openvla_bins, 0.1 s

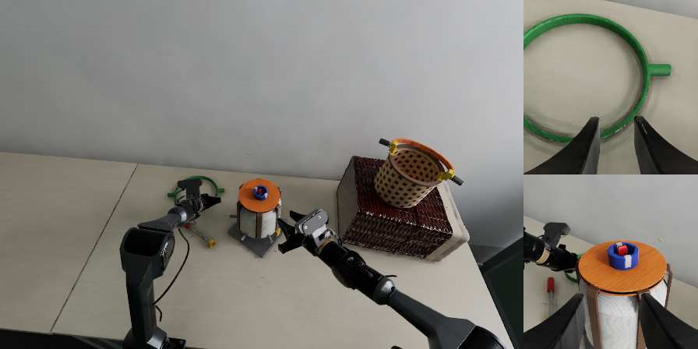R 72 126 790, -59 -43 69, 81 -40 44, 38. L -229 95 1074, -1 -8 100, 99 -13 0, 24. Camera 962, 3 -66 -75

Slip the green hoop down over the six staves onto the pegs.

129 127 127 128 129 128 98 121 130 132 126 108 110 60
